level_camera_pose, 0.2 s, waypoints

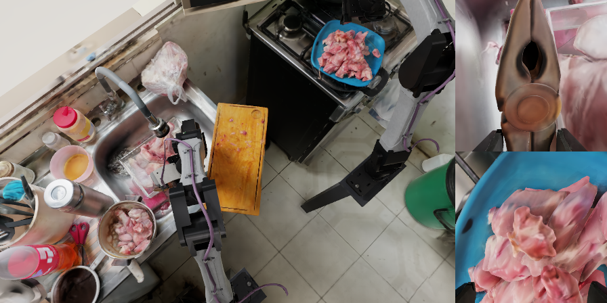R 383 733 668, -4 97 25, 100 2 7, 60. L -188 918 197, -50 82 -27, -53 -4 85, 27. Camera 1064, -1 95 31, 100 1 0
R596683417496597525600502507060 L453730299450582473447496585027

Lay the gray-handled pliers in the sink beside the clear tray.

R596683417496597525600502507061 L455739301464591481443494582000
